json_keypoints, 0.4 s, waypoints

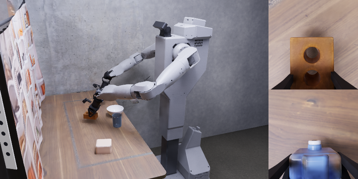R 559 -352 87, 45 10 -89, 19 -98 -1, 64. L 693 -59 66, 36 -25 -90, -54 -84 1, 46. Base. Head 0 54. Camera 948 1672 905, -32 -88 -34, -94 34 0
{"right": {"points": [505.7, -364.1, 193.7, 551.1, -310.9, 87.4, 567.2, -393.8, 86.3]}, "left": {"points": [649.5, -28.8, 174.2, 675.0, -86.3, 66.8, 710.9, -31.0, 65.9]}, "base": [0.0, 0.0, 0.000], "head": [0.000, 0.948]}

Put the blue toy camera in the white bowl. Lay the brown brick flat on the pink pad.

{"right": {"points": [511.7, -370.0, 221.2, 564.5, -338.8, 115.8, 572.3, -381.3, 116.0]}, "left": {"points": [654.8, -27.2, 194.6, 694.0, -65.6, 87.3, 705.5, -47.9, 87.2]}, "base": [0.0, 0.0, -0.001]}
